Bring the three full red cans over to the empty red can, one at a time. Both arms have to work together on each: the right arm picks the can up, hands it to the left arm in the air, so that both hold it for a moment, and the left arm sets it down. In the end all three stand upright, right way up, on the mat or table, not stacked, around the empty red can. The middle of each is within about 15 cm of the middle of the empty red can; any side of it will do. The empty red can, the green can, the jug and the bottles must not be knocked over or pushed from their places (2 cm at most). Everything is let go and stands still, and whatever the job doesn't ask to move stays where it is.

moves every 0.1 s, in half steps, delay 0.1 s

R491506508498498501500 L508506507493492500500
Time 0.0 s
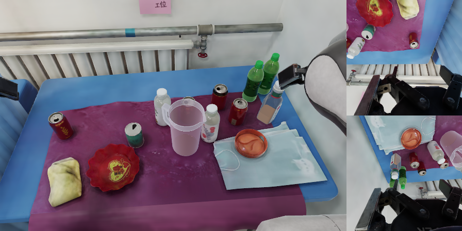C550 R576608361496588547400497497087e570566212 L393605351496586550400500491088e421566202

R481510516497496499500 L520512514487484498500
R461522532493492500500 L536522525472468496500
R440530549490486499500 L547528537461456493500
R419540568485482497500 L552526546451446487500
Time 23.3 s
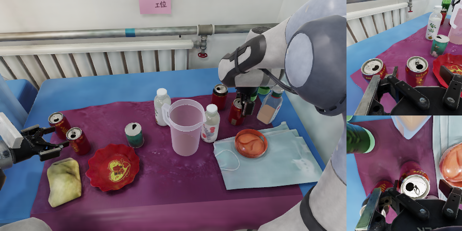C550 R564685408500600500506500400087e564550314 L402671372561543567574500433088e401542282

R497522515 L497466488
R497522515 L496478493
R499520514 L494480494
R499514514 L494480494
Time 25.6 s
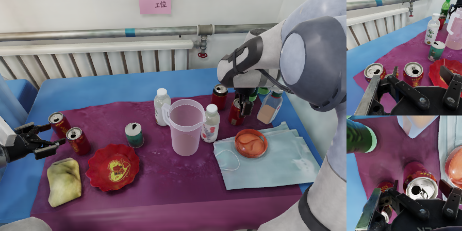C550 R564688411500600500506500400087e564552317 L402665370560542568575499434088e406540273

R502498496 L498502504
R501500497 L498500504
hold
hold
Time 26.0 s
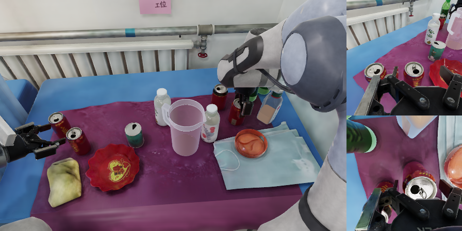C550 R564688410500600500506500400087e564551317 L402665370560542568575499434088e405540274

hold
hold
hold
R500500500500498500460
R500500500500498500460
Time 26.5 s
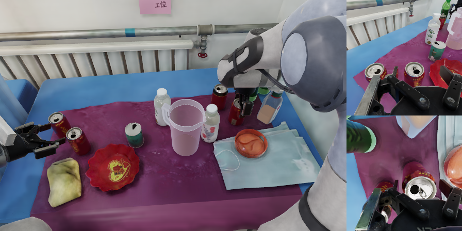C550 R564688410500600500506500400087e564551317 L402665370560542568575499434088e405540274

R500500500500498500460
R500500500500500500460
R500500500500500500460
R500500500500500500460
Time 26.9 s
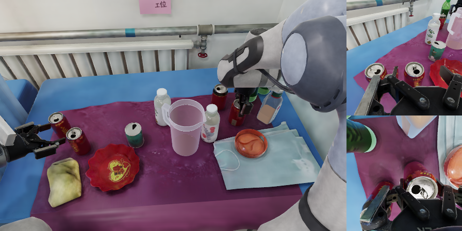C550 R564688410500600500507500400067e564551317 L402665370560542568575499434088e405540274

R500500500500500500460
hold
R500500500
hold
R501500502
R501478502
R501456502
R500408500
R501364502
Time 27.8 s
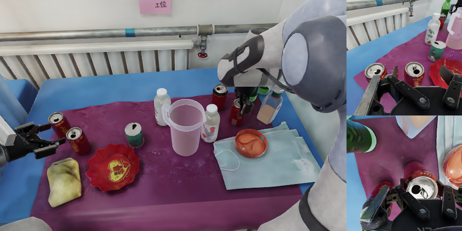C550 R564686410500600499507499400067e564550315 L402665370560542568575499434088e405540274

R490328503
R483308503
R457312502
R434324502
